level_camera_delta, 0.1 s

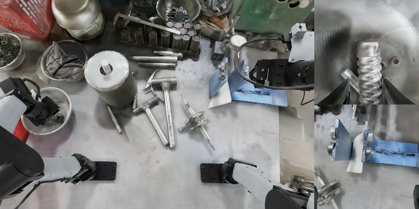R 304 423 216, -1 89 46, 100 2 -1, 98. L -449 697 175, -15 98 10, 67 2 74, 35. Camera 730, -1 95 30, 100 1 0

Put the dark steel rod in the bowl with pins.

R500500500500500500500 L500429506506499504499
